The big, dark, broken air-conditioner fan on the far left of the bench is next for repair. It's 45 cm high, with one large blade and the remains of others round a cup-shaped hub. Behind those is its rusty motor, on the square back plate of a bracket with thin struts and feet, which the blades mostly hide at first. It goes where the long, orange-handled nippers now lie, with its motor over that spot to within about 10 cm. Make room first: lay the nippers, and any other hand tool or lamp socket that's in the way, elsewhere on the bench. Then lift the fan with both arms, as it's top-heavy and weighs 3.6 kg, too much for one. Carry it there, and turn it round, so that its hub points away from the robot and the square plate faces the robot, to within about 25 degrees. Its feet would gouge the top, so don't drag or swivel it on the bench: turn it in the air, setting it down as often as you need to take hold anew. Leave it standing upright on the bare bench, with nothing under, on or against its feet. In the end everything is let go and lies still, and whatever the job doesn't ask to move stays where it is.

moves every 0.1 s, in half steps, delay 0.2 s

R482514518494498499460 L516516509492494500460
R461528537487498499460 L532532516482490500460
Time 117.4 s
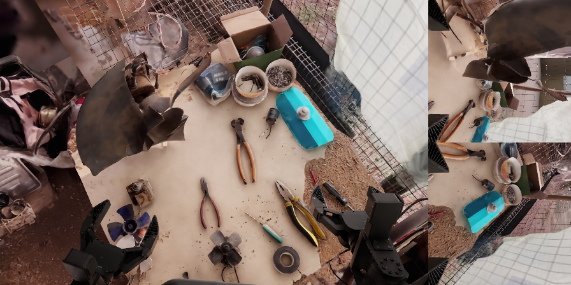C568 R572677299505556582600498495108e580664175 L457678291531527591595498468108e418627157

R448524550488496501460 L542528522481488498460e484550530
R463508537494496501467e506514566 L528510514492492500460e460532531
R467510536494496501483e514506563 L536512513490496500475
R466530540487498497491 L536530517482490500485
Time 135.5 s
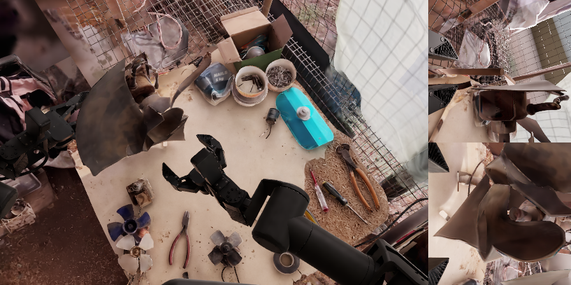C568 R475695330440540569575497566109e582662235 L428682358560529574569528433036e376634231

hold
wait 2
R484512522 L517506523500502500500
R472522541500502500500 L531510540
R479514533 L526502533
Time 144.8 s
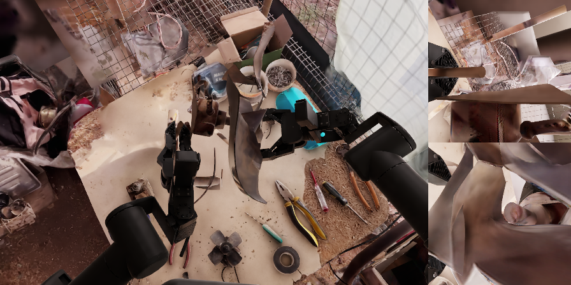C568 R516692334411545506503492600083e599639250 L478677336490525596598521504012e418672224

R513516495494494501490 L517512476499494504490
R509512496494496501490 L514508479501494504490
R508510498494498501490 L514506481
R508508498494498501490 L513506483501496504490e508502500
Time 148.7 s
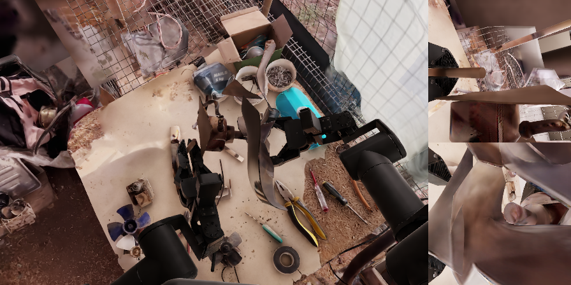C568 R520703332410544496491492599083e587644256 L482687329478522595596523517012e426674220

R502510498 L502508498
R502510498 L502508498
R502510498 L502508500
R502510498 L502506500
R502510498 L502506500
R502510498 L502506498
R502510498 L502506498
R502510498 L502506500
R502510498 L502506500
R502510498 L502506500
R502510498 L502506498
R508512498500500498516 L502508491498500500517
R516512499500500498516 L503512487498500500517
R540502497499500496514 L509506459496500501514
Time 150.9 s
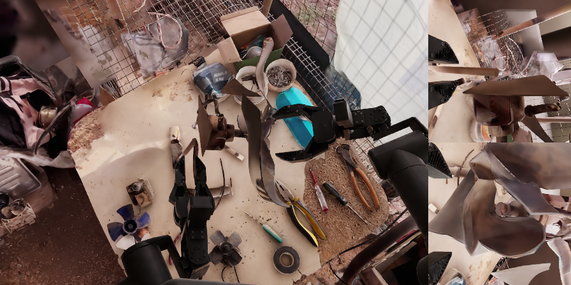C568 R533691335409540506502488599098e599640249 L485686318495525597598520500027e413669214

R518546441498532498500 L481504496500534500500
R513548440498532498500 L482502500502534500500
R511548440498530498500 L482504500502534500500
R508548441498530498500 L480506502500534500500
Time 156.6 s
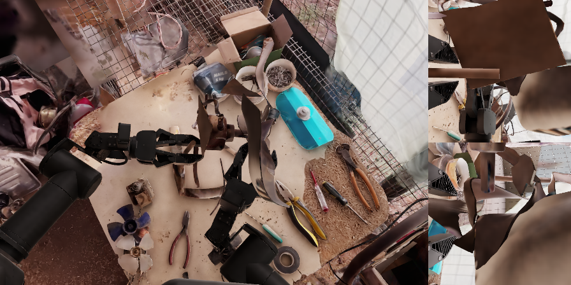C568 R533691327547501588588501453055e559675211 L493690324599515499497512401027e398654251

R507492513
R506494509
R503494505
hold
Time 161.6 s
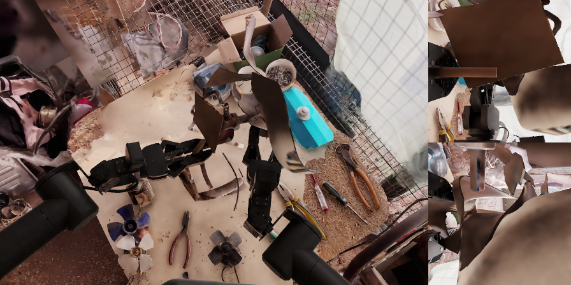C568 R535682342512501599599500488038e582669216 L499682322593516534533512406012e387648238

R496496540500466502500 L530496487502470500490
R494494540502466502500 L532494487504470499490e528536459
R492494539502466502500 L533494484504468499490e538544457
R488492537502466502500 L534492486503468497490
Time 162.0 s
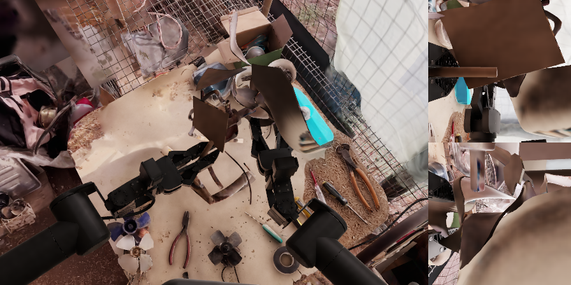C568 R533682349487501599599499513038e590664219 L502683323581516557556512418012e388651232

R486488538502466502500 L536490488503468497490
R483488536500466502500 L537488490504468499490
R481486535503466503500 L539486491506468499490
R477482534503464503500 L538484494506468499490
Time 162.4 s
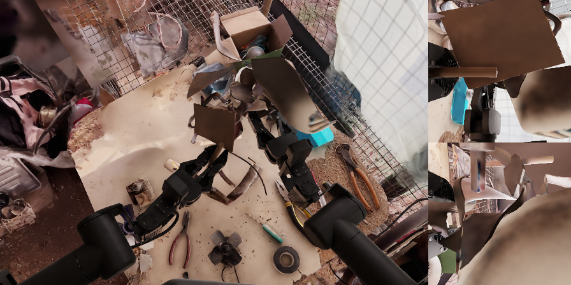C568 R529683356462502592592498538038e593660225 L507684323563516576576511435012e398660225

R474484532501464504500 L538486494506468499490
R473488528503468505500 L536488496506470501490
R476488524503474505500 L534490497506476501490
R480490519501478506500 L530490497504482501490
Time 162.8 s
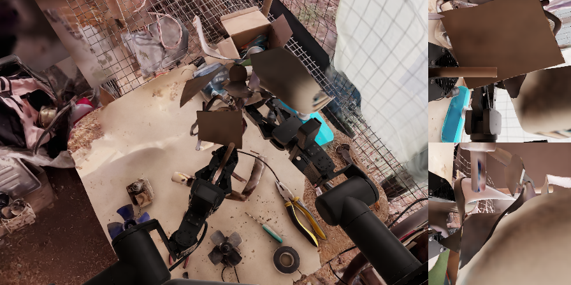C568 R524683362439502579579498562038e592657234 L511684324541515590590511457012e413669220

R483488514501482506500 L528490496504486501490
R485484514501486506500 L526488496507488503490
R484484510501488506500 L523488495507490503490
R486484509504488507500 L521488495507492503490
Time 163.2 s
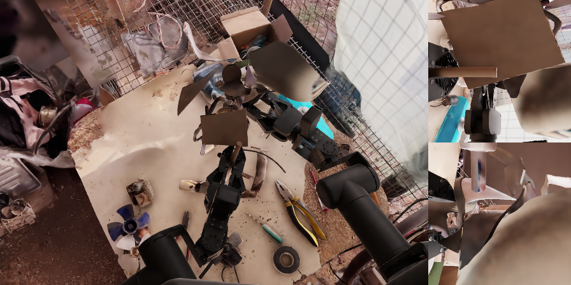C568 R521685364427503569568498573038e587656241 L514685325526516595595511472012e425673218

R487486507504490507500 L521490495507494503490e520504516
R488488509502490508500 L521490495507494503490e515504521
R491482506502494508500 L520486496507498503490
R495478505502498508500 L517482494506502501490
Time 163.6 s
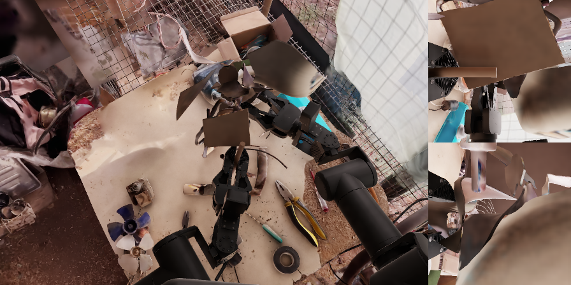C568 R518686365422503562562498578038e583655246 L515687325518516597597512480012e430674218

R497478503504500507500 L517482492506504501490
R497480503503500505500 L517482492506504501490
R497480503501500506500 L515482493506504501490
R497480503502500508500 L515482493507504503490
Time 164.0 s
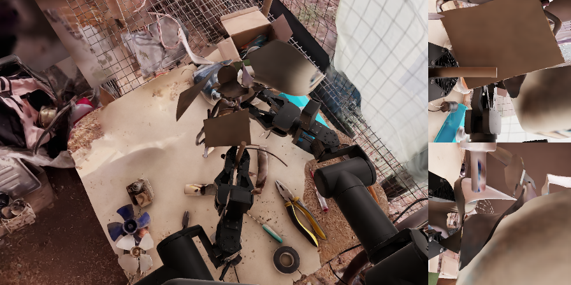C568 R518686366421502561561498579038e581655247 L515687325516516597598512482012e431675220

R497488503 L515486493
R498494502 L511492494
R500496502 L503494497
R502496502 L502494500
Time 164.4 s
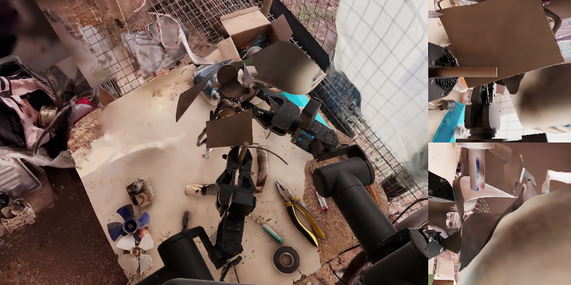C568 R517684366421500561561498579038e581655248 L517685325517514598597513481012e431675220

L502496500
hold
hold
hold
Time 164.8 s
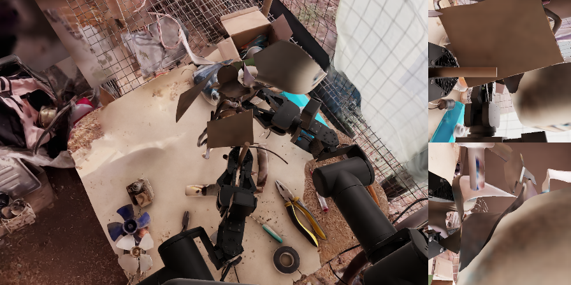C568 R517684366421499561561499579038e580655248 L517685325518513598597513481012e431675220

R502508500 L500508500
R500516500 L500514500500500498490
R500520500498500498500 L498518500
R498520500 L498516500e489498517
R498516500 L498512500e486498521
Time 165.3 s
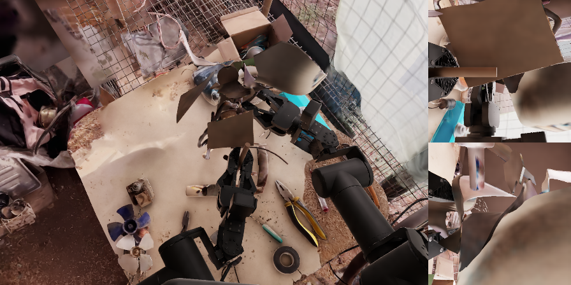C568 R517685366421499561561499579038e579655248 L517686325518513598597513480012e431675220

R498514500 L498512500
R498514500 L498512502
R498516498 L498516502
R498512498 L498510500
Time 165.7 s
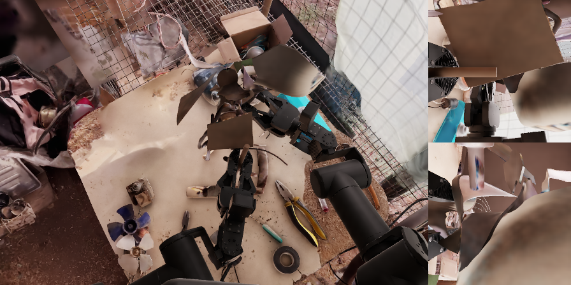C568 R517687366421499561561499579039e578656249 L517688325518513597597512480012e430675222

R498510498 L498508500e492498512
R498510498 L498508500e492498512
R498512498 L498508500
R497512497 L496508501
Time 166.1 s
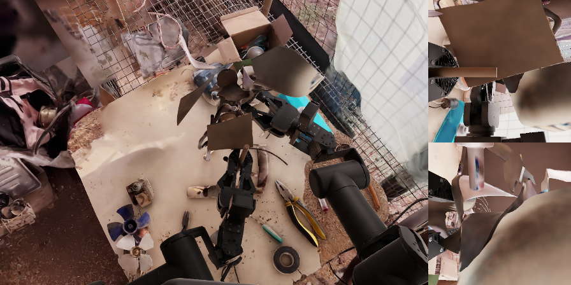C568 R517687366421499561561498579039e576656250 L517689325518512598597512481012e430675223

R497510497 L496508499
R497510497 L498508498
R499510496 L498508498
R499510496 L498508498
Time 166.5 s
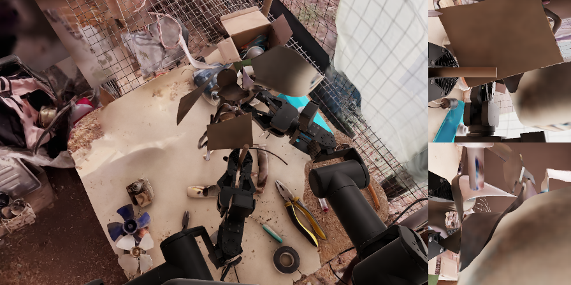C568 R517687366421499561561498579039e576656250 L517689325518512598597512481012e429675224

R499510496 L498506498
R500508498 L498506500
R500508498 L498506500
R500508498 L500506500
R502508498 L500506500
R502506498 L500504500
R502506498 L500504500
R502506498 L500504500
R502504498 L500504500
R502504498 L500504500
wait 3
R502508500502500498518 L500508498500500500516
R502512500502500500518 L497512497500500500516
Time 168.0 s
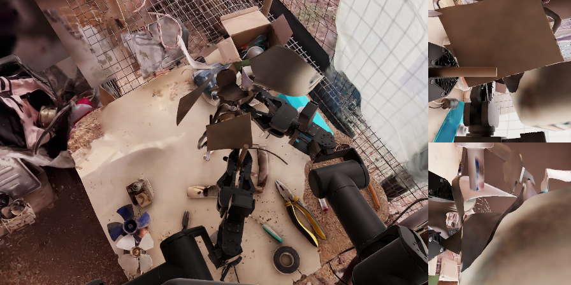C568 R517688366421499561561498579039e576656249 L517689325518512598597512481012e429674224

R517510486500500500513 L492510473498500500514
R534504476500500500505 L483508450498498500506
R553504464 L480504439496508499500
R554504457 L481506441493516497500e431480482
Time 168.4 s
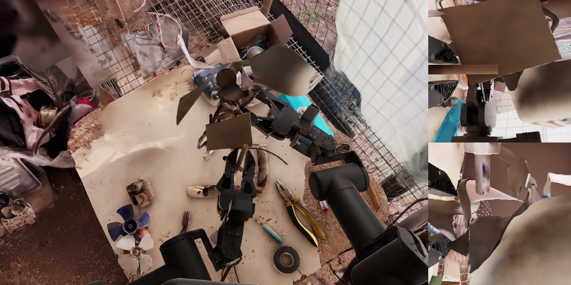C568 R519689364420499561561498579055e577656248 L517689322518511598597512480025e427674223

R553500460 L478510447491516498500
R530502477498498498500 L486512466494510499500
R523500483 L488512472494508499500
R522496481 L489512470493510497500
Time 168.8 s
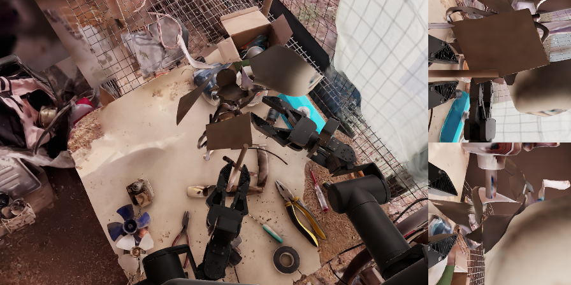C568 R529690356420500560560498580056e587657241 L514686313527511596595509472026e417671220

R528500479 L487514470494510499500
R522500481 L488516474492508500500
R517498486 L491514477494506499500
R514498489 L490514482494504501500
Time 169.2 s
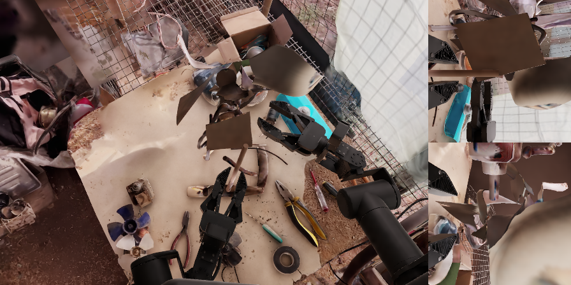C568 R533690353420501560560498580056e591656237 L512685308534512593593507465026e411668219

R512498491 L490516484494504501500
R510498492 L493516485494504501500
R511498494 L493516485494504501500
R513496493 L493514485494504501500
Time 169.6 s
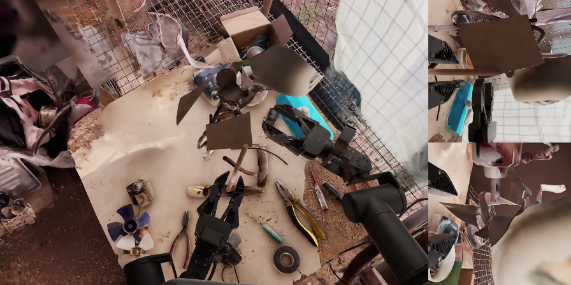C568 R536690350420501560560498580056e593656235 L512685306538513592592506461026e407666218

R509496494 L491516488
R503498497 L494516491
L495516495
L495516495
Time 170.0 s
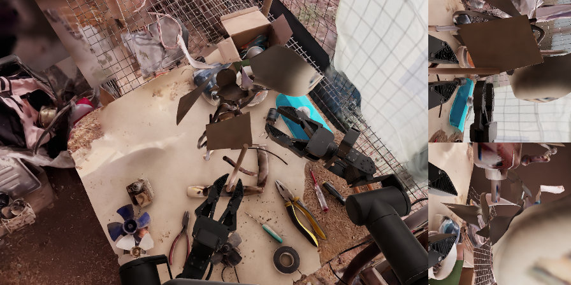C568 R538690349420501560560498580056e595656234 L511685304540513591591506459027e405665218

L495518495
L495518495
L495512497
L498508498
L498504498
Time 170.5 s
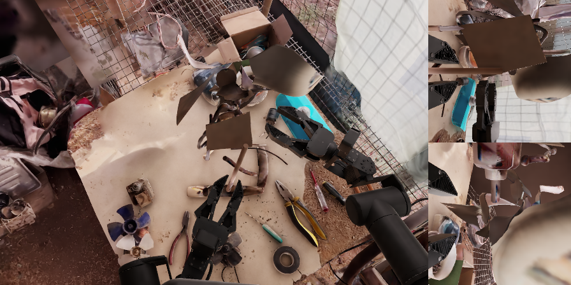C568 R538690349420500560560498580056e595656233 L511686304540515591591505459027e405665218

hold
hold
hold
hold
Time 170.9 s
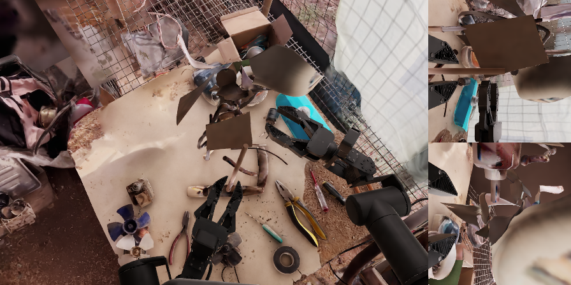C568 R538690349420500560560498580056e595656233 L511687303540515591591505459027e405665218

hold
hold
hold
hold
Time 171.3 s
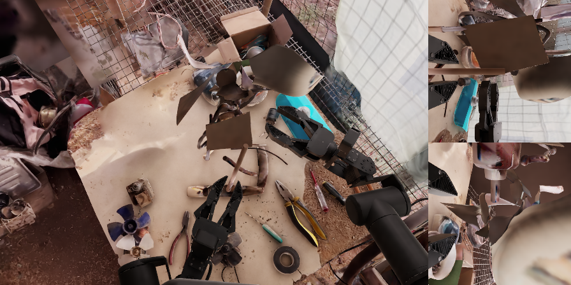C568 R538690349420500560560498580056e595656233 L510687303540515591591505459027e405665218

hold
hold
hold
hold
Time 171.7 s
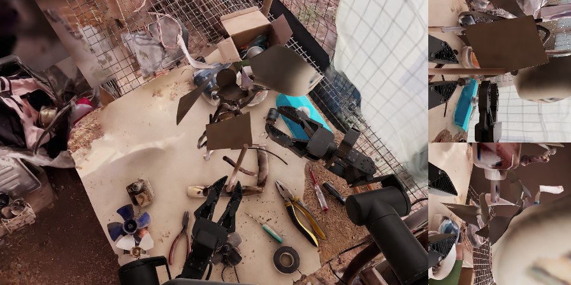C568 R538690349420500560560498580056e595656233 L510687303540515591591505459027e405665218

hold
hold
